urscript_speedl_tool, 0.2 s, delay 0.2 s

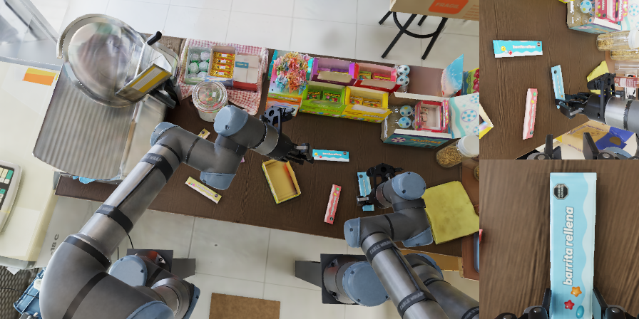R 439 1183 183, 0 100 0, 100 0 5, 39. L 178 932 269, 70 71 -11, 70 -71 -10, 32. Camera 1203, -1 96 28, 100 1 0

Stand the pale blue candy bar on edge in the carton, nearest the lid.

speedl(in_tool([0.031, -0.160, -0.124, 0.57, 0.06, 0.13]), a=5) # right
rq_move(255) # right
speedl(in_tool([0.000, 0.000, 0.000, 0.00, 0.00, 0.00]), a=5) # left
rq_move(159) # left
